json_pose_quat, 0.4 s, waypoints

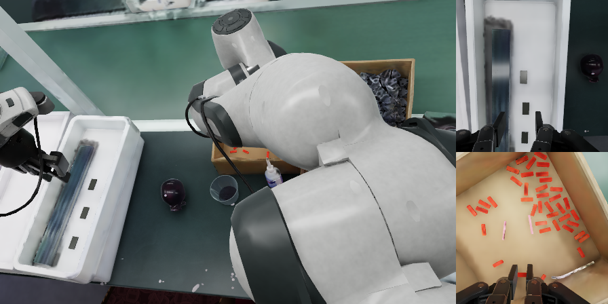R 634 -31 51, -1 -3 -100, 88 -48 1, 16. L 436 376 219, 0 0 -100, -5 -100 0, 40. Camera 153 -195 866, 45 28 -85, 13 -96 -25
{"right": {"position": [0.634, -0.031, 0.051], "rotation": [0.012, 0.859, 0.511, -0.012], "gripper": 0.016}, "left": {"position": [0.436, 0.376, 0.219], "rotation": [0.001, -1.000, 0.023, -0.001], "gripper": 0.040}}

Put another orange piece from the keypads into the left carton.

{"right": {"position": [0.635, -0.025, 0.032], "rotation": [0.003, 0.825, 0.565, 0.001], "gripper": 0.000}}
